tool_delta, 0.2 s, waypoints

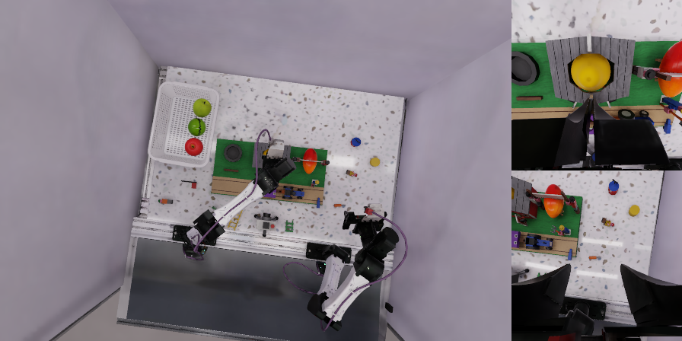R 378 1192 -115, -2 66 75, 100 1 2, 84. L 55 1311 71, 5 87 49, 99 0 -11, 5. Camera 1429, -1 100 4, 100 1 0

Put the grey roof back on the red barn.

R500500500500500500499 L498500502501499500522
